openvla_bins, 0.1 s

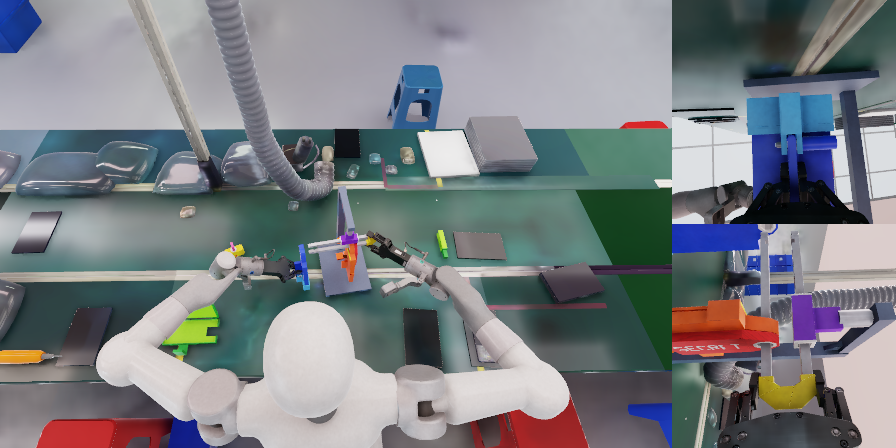R 111 52 1135, -83 -48 29, 2 -54 -84, 54. L -131 158 1219, 83 13 54, -20 -83 51, 8. Camera 1244, 2 -55 -84

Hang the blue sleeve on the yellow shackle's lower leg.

128 128 128 128 128 128 46 131 128 129 128 129 128 0
